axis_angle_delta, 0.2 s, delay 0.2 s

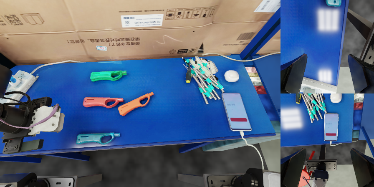R 274 -355 319, 50 -1 -87, -1 -100 1, 87. L 162 299 110, 3 -29 -96, -100 -6 -1, 79. Camera 58 5 557, 45 -1 -89, -1 -100 0

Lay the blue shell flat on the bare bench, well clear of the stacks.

done
